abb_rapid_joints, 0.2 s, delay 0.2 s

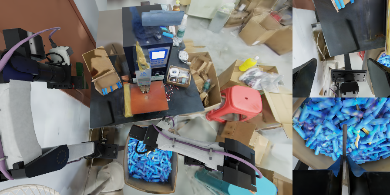R joints 75 101 68 -59 6 112, 69 8 57, 10 -5 -99, -60 -80 -2, 6. L joints 11 85 110 -87 4 9, 273 346 315, 47 2 -88, 2 -100 -1, 87. Camera 56 10 728, 39 5 -92, 6 -100 -3
T_ROB_R: MoveAbsJ [74.9,100.8,68.4,-58.9,6.4,112.0], vmax, fine, tool0;
T_ROB_R: g_MoveTo 5.8;
T_ROB_L: MoveAbsJ [10.8,85.1,110.3,-87.3,4.3,8.8], vmax, fine, tool0;
T_ROB_L: g_MoveTo 87.0;

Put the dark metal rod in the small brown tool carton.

T_ROB_R: MoveAbsJ [54.4,81.2,65.8,-67.7,8.9,97.8], vmax, fine, tool0;
T_ROB_R: g_MoveTo 0.0;
